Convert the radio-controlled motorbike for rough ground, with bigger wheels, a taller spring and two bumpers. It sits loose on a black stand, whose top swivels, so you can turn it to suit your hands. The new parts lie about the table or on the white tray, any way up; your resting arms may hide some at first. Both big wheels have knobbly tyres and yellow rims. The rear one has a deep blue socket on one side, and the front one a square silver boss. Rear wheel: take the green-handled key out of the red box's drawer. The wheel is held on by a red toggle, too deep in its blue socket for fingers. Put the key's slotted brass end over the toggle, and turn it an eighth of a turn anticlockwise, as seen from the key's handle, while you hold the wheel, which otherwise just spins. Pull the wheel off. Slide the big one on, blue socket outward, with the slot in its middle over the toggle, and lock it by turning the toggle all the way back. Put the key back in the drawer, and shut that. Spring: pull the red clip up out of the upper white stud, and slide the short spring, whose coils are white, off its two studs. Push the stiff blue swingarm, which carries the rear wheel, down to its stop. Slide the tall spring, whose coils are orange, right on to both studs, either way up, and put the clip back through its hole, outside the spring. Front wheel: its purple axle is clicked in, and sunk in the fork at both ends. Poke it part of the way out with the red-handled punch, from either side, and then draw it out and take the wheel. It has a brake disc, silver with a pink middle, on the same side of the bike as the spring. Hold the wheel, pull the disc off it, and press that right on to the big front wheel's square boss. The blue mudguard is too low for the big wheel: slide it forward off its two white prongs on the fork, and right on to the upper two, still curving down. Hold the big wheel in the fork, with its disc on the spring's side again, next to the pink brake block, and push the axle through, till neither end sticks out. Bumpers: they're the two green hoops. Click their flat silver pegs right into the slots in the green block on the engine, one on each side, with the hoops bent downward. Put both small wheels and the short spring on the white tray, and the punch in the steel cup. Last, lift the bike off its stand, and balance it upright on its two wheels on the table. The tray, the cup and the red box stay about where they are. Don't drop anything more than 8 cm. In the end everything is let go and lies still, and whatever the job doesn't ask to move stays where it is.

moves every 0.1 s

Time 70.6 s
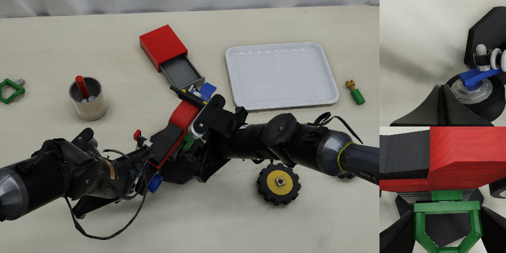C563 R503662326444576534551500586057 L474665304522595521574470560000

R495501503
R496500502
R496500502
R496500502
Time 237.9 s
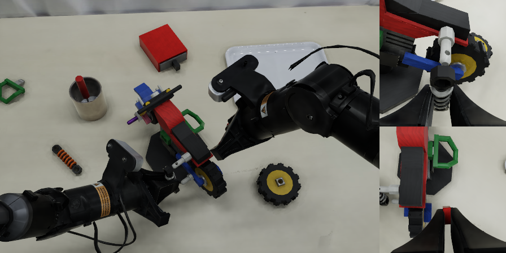C563 R518635320471591530573501569006 L494661306576551541561464430018

L499496498
L502496501
L504496502
L503495502
L502496503
L502496502
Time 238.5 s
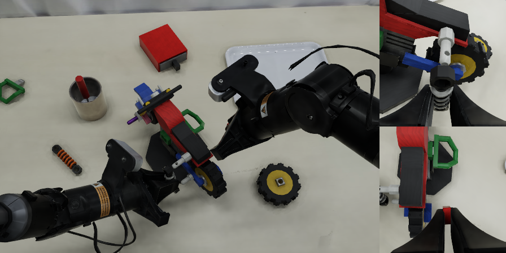C563 R518635320471591530573501569006 L494660306576550541561464430018

L502496502
L502496502
L502496502
L502496502
L502497501
L501497500
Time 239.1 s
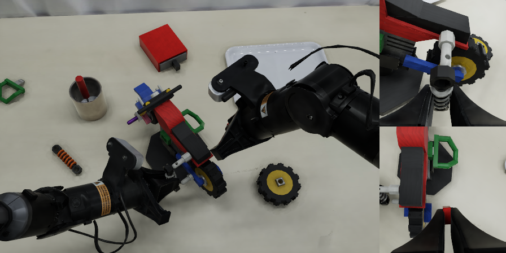C563 R518635320471591530573501569006 L494660306576551541562464430018

L501498500
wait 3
L490499496501499500490
L479499492500497500490
L473499503499490503490
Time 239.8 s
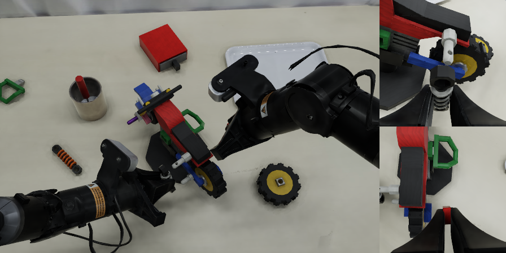C563 R518635320471591530573501569006 L491659305575551543563465431018

L472498516498484505490
L473499525496480506490
L473501528493477507490
L474502525491477506490
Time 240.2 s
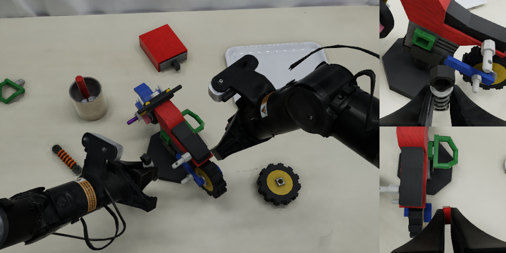C563 R518635320471591530573501569006 L482658312561558554578468447018

L475503522489477505490
L477506514487479504490
L480508509485480504490
L482510504484481504490
